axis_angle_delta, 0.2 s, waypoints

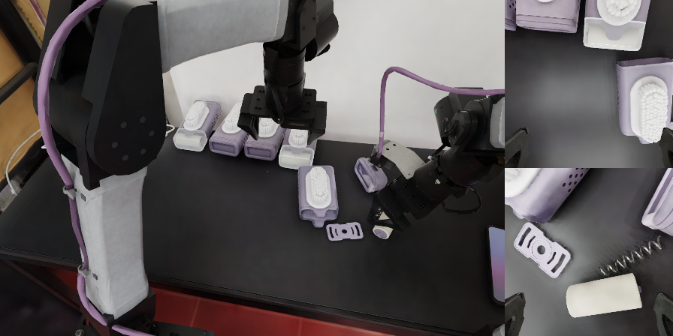R 274 -149 62, 12 40 -91, 73 -65 -19, 89. L 347 48 151, 12 3 -99, -1 -100 -3, 90. Camera -81 0 562, 64 17 -75, 16 -98 -8

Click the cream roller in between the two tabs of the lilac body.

right position: -0.4 -0.6 0.5; rotation: 0.42 -0.71 0.57 11.6; gripper: 9.0
left position: 0.5 -3.0 -2.0; rotation: 0.17 0.16 0.97 2.9
